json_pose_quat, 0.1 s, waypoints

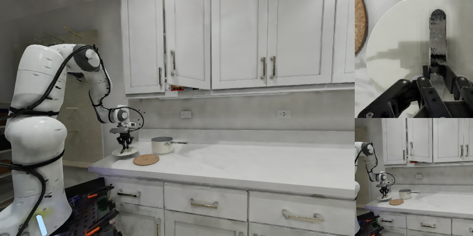R 364 373 69, 4 3 -100, -74 67 -1, 22. Camera 153 -599 350, 61 79 -5, 79 -61 -2
{"arm": {"position": [0.364, 0.373, 0.069], "rotation": [0.024, -0.404, 0.914, 0.007], "gripper": 0.022}}

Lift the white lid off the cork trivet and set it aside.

{"arm": {"position": [0.368, 0.402, 0.054], "rotation": [0.017, -0.399, 0.917, 0.006], "gripper": 0.000}}
